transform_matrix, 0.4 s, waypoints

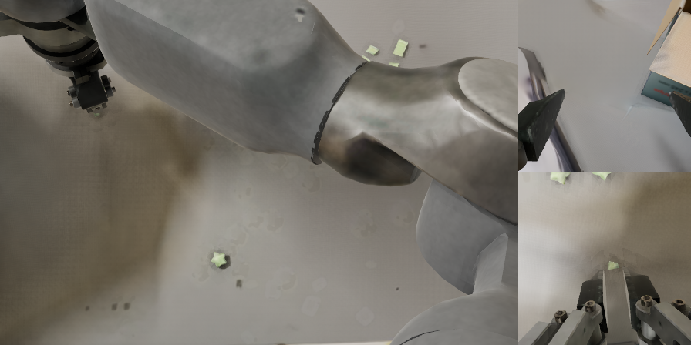R 404 43 33, -6 13 -99, -92 -39 0, 18. L 289 580 254, 71 -39 -59, -47 -88 1, 88. Camera 146 -197 857, 21 8 -97, 3 -100 -8
right matrix: 0.383 -0.922 -0.056 0.404 -0.913 -0.387 0.128 0.043 -0.140 0.002 -0.990 0.033; gripper: 0.018
left matrix: 0.527 -0.472 0.707 0.289 -0.270 -0.881 -0.387 0.580 0.806 0.013 -0.592 0.254; gripper: 0.088

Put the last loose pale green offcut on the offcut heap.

right matrix: 0.359 -0.932 -0.053 0.399 -0.923 -0.363 0.130 0.048 -0.140 0.002 -0.990 0.031
